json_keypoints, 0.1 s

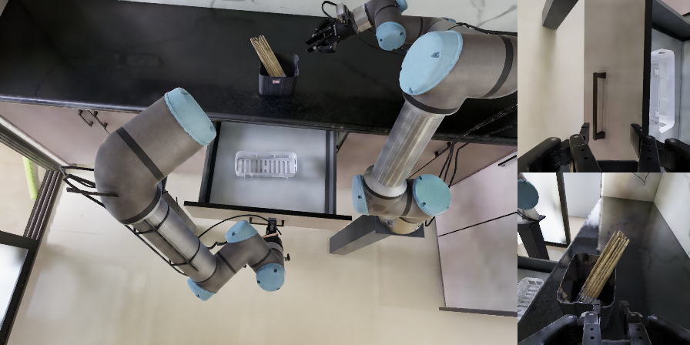R 543 -99 178, -6 77 -64, 99 14 7, 28. L -85 -16 -52, 58 0 -82, 82 0 58, 55. Camera -304 28 1054, 36 1 -93, 9 -100 2
{"right": {"points": [549.8, -191.8, 254.7, 518.9, -102.7, 176.7, 566.2, -96.2, 180.1]}, "left": {"points": [-154.0, -15.7, 46.3, -54.2, -16.4, -30.1, -115.3, -16.0, -73.3]}}

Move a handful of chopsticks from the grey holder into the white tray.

{"right": {"points": [552.6, -183.0, 244.7, 525.6, -90.7, 170.1, 566.2, -86.3, 172.1]}, "left": {"points": [-156.3, -15.6, 62.9, -54.4, -16.3, -12.1, -119.6, -16.0, -58.1]}}
